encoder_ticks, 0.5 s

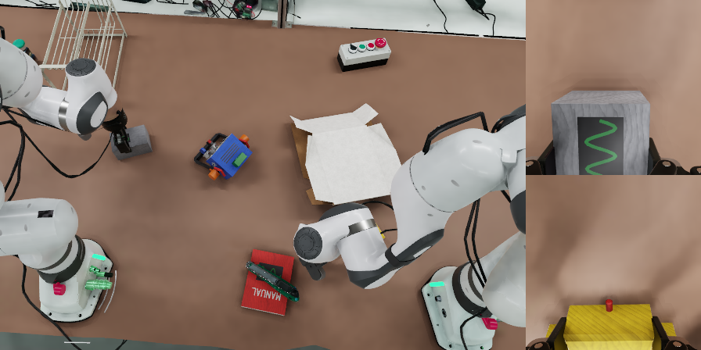R joints 48 15 29 -149 -38 132 -10, 119 -234 18, 27 -43 -86, 85 53 0, 73. L joints 10 5 -18 -157 5 162 -122, 393 477 41, -1 0 -100, 93 36 0, 73. Camera -200 1 1110, 43 3 -90, 8 -100 1
2595,2222,2375,356,1615,3546,1930,73,2158,2110,1843,266,2102,3889,655,73

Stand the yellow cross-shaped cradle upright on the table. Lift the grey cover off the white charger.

2595,2222,2375,356,1615,3546,1930,33,2151,2110,1850,266,2107,3891,650,33
